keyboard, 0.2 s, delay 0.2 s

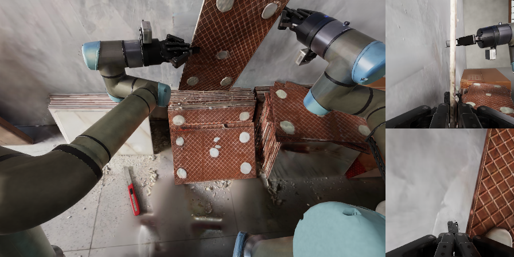R 279 265 587, -34 9 94, -94 0 -34, 0. L 18 357 521, 96 8 26, 26 9 -96, 9. Camera 858, 2 85 52, 100 -3 0

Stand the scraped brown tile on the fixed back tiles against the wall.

R> a4 f3 L> a4 f3 x8
